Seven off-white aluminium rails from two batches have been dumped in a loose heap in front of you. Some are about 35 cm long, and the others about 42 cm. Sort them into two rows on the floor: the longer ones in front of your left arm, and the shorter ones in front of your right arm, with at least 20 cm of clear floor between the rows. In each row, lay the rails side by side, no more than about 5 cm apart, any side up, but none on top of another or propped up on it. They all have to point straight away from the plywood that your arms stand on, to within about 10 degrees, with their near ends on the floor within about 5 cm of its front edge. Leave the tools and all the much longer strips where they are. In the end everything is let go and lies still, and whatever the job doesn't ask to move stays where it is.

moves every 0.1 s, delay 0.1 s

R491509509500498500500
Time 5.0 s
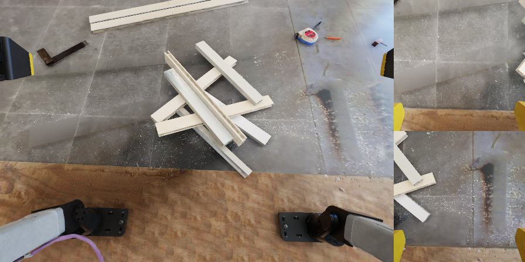C569 R589563301500587550600501499093 L412563304500588547600501498093

R482518519499495501500
R468532534498492501495
R460538546499490502495
R456544555500489502494
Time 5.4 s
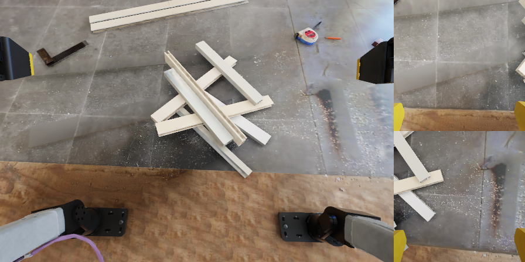C569 R579572307492589545599504509089 L412563304500588547600501498093

R456544559501488502500
R455542561502487502494
R452541562503486502495
R450542561502485502493
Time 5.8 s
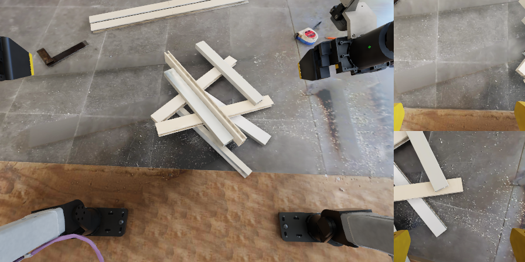C569 R565589323485591538597506524082 L412563304500588547600501498093

R447542561502483503495
R445537562503482504500
R444533563504480505500
R442533561504480505500
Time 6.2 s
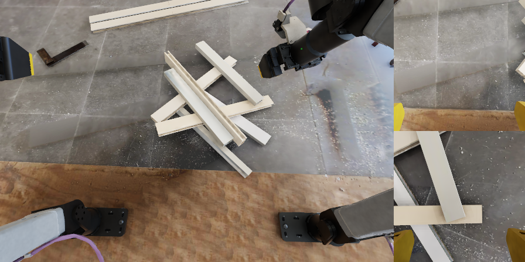C569 R549606340479593530592508539077 L412563304500588547600501498093

R442537558502480504500
R447540550501481503500
R451542542500483503500
R464535526499487503500
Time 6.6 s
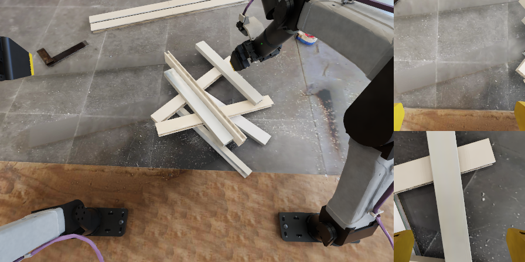C569 R533621358472592527584510553077 L412563304500588547600501498093

R473528516498491502500
R484515505498494502500
R489505500499495501500
R492501496498496501500
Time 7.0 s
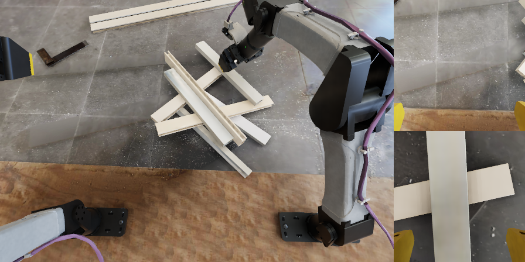C569 R528628363470592526581511557077 L412563304500588547600501498093

R492501496498496501500
R492501496498496501500
R493502495498496501500
R494504495498497501500
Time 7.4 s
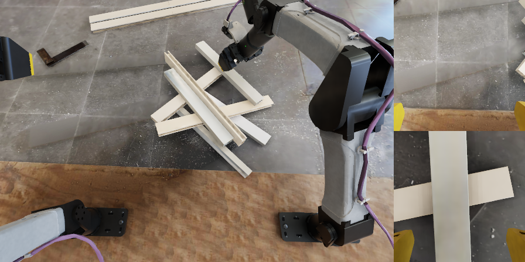C569 R527627363469591526580511559077 L412563304500588547600501498093

R496506495497498501500
R499505497
R500503498
hold
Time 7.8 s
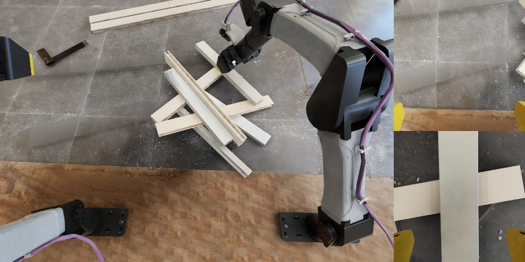C569 R526628362468592523579513560077 L412563304500588547600501498093

R501497501
R501497501
R501497501
R501497501
R501498501
R501498501
R501498501
R501498501
R500498501
R501498501
R501498501
R500498501
R500498501
R500498501
R500507500500500499500
R499516499498500498500
R500524498496500498500
R500531496495500498500
R500531496495500498500
R500526497496500498500
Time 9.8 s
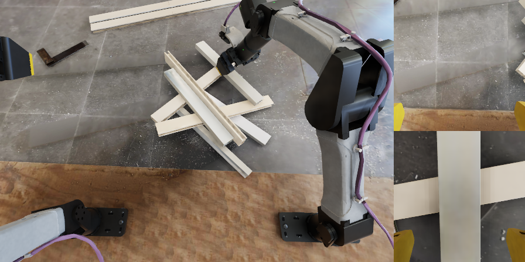C569 R526632361468593521579514560077 L412563304500588547600501498093

R500520498497500498493
R500517498498500498493
R500517498498500498487
R500517498498500498491
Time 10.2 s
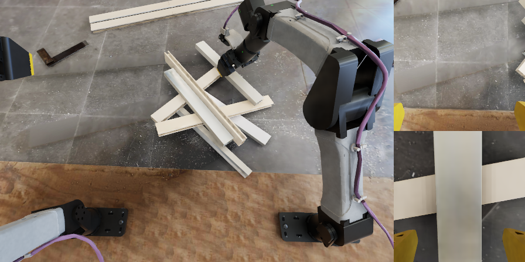C569 R526632361468593520579514559066 L412563304500588547600501498093

R500515499498500498484
R500512499499500499489
R500506499500500499468
R500500500501500499473
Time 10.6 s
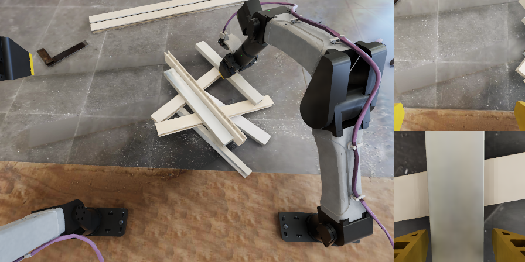C569 R527637361469593518579515559046 L412563304500588547600501498093

R500492501501500499485
R499487501501500500486
R501474496501500500485
R502462491
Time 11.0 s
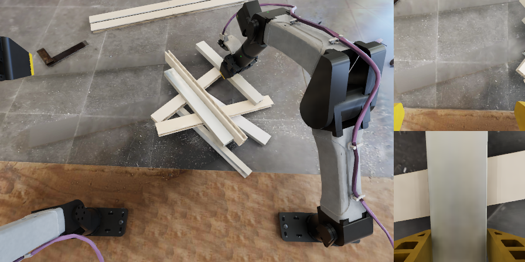C569 R527637361469593518579515559040 L412563304500588547600501498093

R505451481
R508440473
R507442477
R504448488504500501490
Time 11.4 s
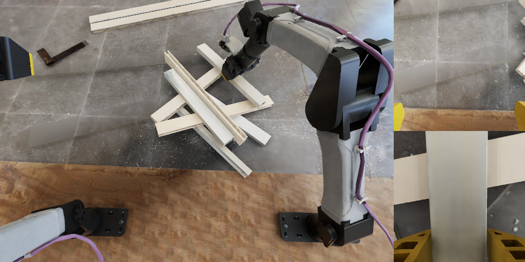C569 R528632354471595515579515559040 L412563304500588547600501498093

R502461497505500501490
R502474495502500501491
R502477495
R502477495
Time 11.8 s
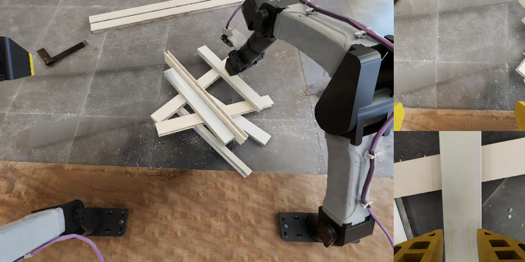C569 R528628355470594518579514559025 L412563304500588547600501498093

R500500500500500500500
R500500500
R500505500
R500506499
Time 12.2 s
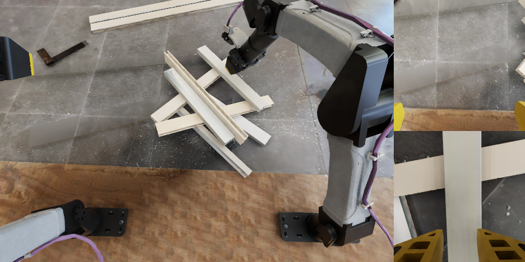C569 R528625355470594518579514559025 L412563304500588547600501498093

R499507500499500499540
R499508502499499499540
R497511504498499498533
R496513507498498497513
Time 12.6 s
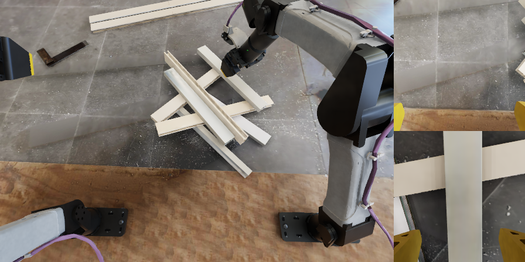C569 R528625354470594518579514560070 L412563304500588547600501498093

R496522508497498497507
R497538505494498496500
R500549499491499495500
R502551496490499495500
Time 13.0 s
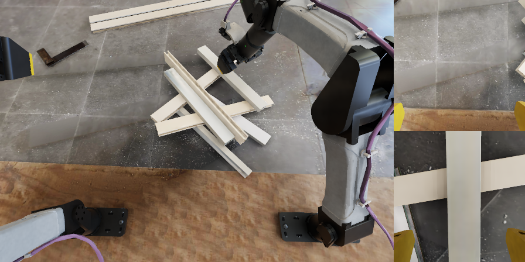C569 R526626357470594518579513560076 L412563304500588547600501498093

R502542496492499496500
R502533498494499497500
R501527500496499498500
R501525500496499498500
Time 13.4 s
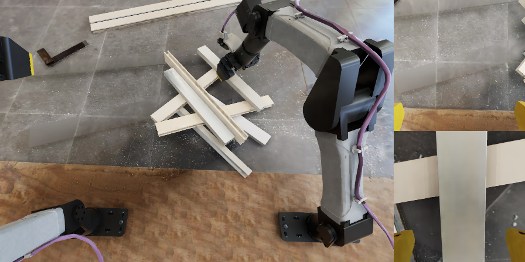C569 R527632356472595514579514560076 L412563304500588547600501498093

R501524500496499498496
R501523500496499498500
R501523500496499498491
R501522500496499498493
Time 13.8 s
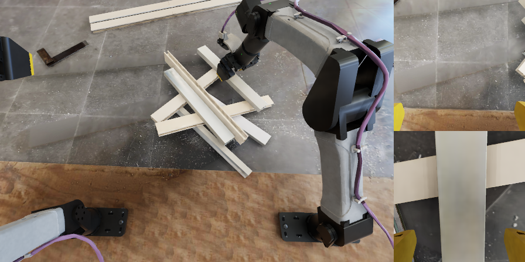C569 R526632356472595514579514560070 L412563304500588547600501498093

R501521498496499498489
R501514497497499498492
R501504499499500499488
R500498501501500500491
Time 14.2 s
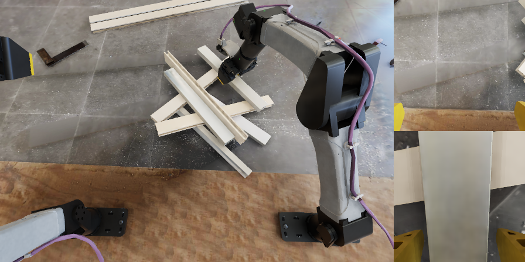C569 R527638356475596510579515560056 L412563304500588547600501498093

R499497502501500501469
R499497502501500501473
R499492502501500501486
R499487502501500500485
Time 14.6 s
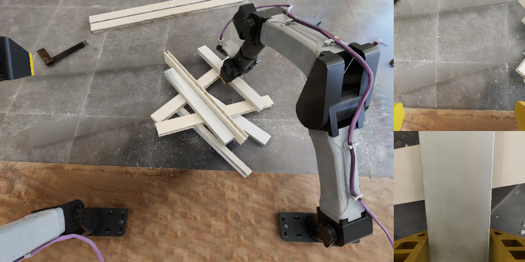C569 R527638356475596510579514560040 L412563304500588547600501498093

R501476496501500500485
R503468490
R506461479
R508450472
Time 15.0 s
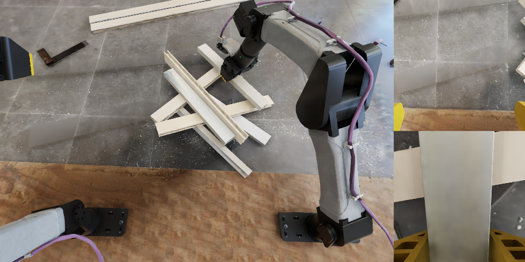C569 R528636354476597508579515560040 L412563304500588547600501498093

R506450478503500502490
R502457489505500502490
R500470497505500502490
R500483496
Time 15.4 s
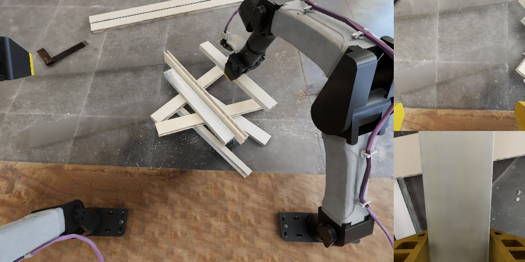C569 R529627350476597509579514560040 L412563304500588547600501498093

R500485496
R500486496
R500485497
R499484499503500502490
